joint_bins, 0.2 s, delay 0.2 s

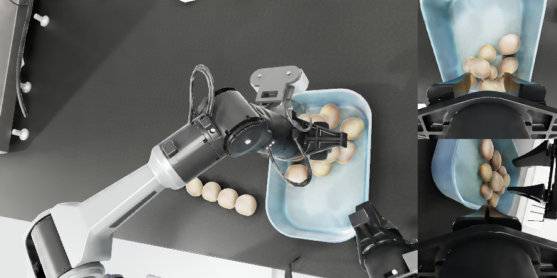R joints 63 74 -10 51 -34 65, 206 -107 88, 73 44 -53, 47 25 85, 0. L joints -46 118 -95 0 65 -44, 305 -13 79, 9 -9 -99, 4 100 -9, 55. Camera 172 -218 693, 19 53 -83, 12 -85 -52

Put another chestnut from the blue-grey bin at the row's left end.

128 128 128 128 128 128 0 127 130 125 128 128 124 163
